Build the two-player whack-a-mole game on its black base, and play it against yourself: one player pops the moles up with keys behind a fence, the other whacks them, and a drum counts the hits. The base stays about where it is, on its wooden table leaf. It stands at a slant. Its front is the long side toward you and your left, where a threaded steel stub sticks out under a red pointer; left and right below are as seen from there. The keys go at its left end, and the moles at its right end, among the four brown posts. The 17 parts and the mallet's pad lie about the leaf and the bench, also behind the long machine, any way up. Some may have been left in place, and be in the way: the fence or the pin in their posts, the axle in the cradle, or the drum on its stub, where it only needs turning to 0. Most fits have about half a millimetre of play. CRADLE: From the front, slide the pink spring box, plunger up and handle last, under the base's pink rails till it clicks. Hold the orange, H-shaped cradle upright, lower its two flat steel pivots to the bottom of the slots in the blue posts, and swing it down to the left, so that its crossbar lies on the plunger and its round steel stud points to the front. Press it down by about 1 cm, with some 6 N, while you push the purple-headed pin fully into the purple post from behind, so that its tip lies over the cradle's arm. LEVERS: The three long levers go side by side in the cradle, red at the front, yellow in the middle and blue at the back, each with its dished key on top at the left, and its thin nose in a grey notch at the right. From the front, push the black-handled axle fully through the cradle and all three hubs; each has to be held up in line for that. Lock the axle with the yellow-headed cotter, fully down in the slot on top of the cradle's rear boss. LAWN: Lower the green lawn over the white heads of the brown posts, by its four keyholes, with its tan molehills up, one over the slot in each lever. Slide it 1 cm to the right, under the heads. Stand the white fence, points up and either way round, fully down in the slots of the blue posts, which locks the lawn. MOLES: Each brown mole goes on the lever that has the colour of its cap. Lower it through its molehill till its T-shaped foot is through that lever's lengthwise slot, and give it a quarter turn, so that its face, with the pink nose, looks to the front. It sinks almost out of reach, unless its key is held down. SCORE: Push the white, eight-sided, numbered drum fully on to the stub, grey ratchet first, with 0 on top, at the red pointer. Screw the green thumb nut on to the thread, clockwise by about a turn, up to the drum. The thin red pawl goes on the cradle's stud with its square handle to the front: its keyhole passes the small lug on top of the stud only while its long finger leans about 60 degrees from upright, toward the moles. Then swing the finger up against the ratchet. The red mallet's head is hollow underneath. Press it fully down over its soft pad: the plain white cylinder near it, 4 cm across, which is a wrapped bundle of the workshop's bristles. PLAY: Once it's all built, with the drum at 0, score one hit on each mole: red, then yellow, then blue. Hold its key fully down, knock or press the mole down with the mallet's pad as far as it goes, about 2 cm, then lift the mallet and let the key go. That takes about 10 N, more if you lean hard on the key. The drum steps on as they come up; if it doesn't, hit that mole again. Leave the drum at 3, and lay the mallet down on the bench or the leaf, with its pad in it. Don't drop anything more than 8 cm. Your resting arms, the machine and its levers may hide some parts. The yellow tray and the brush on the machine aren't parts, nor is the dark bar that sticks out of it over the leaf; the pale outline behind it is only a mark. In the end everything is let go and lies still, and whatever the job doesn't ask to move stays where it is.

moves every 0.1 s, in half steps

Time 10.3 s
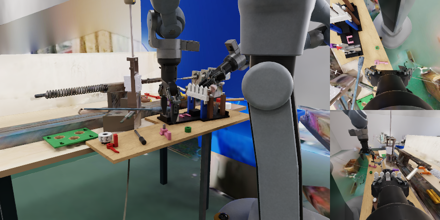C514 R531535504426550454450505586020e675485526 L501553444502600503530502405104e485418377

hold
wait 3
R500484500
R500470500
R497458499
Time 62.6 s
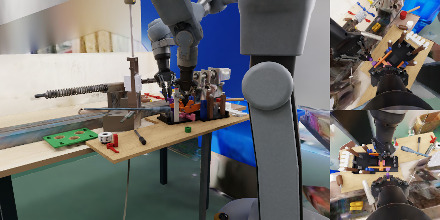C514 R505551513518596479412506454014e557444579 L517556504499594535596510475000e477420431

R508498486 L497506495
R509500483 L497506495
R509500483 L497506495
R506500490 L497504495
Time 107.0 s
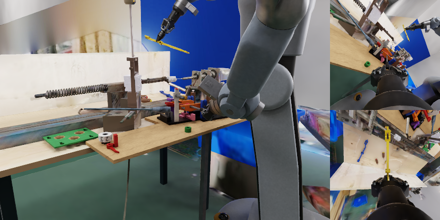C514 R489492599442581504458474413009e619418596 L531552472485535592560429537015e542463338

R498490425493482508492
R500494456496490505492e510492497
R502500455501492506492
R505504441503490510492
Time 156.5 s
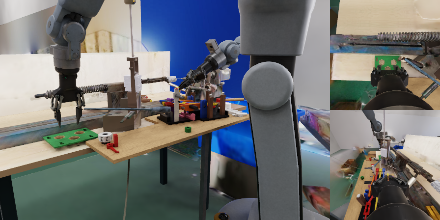C514 R511536507427551454449504586007e646474576 L417558449485598513574502567057e476413414

R498500504
R498500504
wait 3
R498502501497502499494
R500506500
R500510500
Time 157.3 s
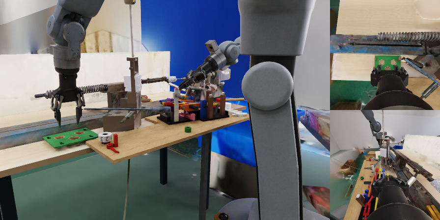C514 R511536507427550454450505586007e646475576 L417558449485598513574502567057e476413414

R500510500
R500512500
R502512499
R502512499
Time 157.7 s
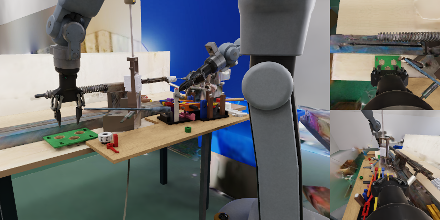C514 R511538507426550455450505587007e646475575 L417558449485598513574502567057e476413414

R503512498
R503518498
R502520499
R503520501
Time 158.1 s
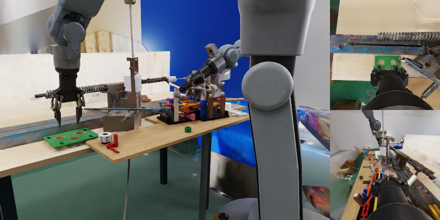C514 R510539507426549454450505586007e646476575 L417558449485598513574502567057e476413414

R504520500
R504522500
R504520500
R505520501
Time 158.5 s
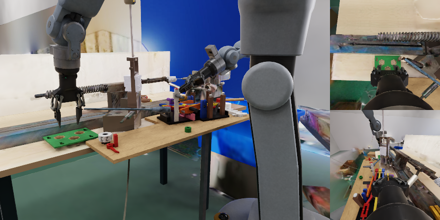C514 R510540507426548454450505586007e646477574 L417558449485598513574502567057e476413414

R506518503
R507518505
R507518505
R507518505
R507518505
R507518505
R507518505
R507518505
R507518505
R507518505
R507518505
R507518505
R509512504
R509506504499500498494
R509500504
R506494503
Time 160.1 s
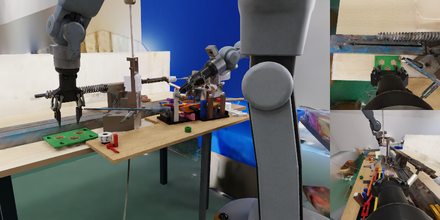C514 R511540507426548454450505586007e646477574 L417558449485598513574502567057e476413414

R504486502
R501478502
R501480502
R501484502
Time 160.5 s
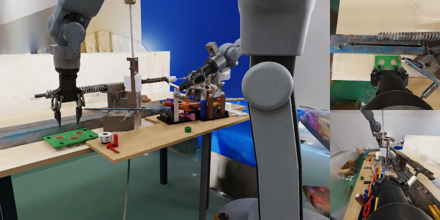C514 R511537507426549454450506586007e646475575 L417558449485598513574502567057e476413414

R501490502499500503494
R501496502
hold
R500502504
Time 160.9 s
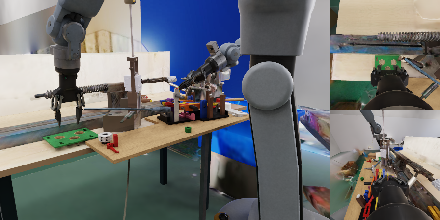C514 R511536507425548453450506586007e647475575 L417558449485598513574502567057e476413414

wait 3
R501504502498500501494
R501510502498498504494
R503514501
R502516499
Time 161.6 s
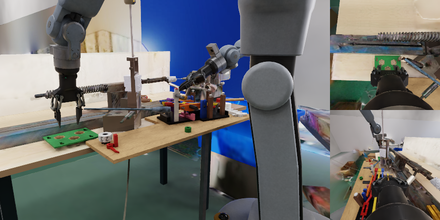C514 R511537508425546453449505586007e647475575 L417558449485598513574502567057e476413414

R503514494
R503514494
R504518495
R505524497
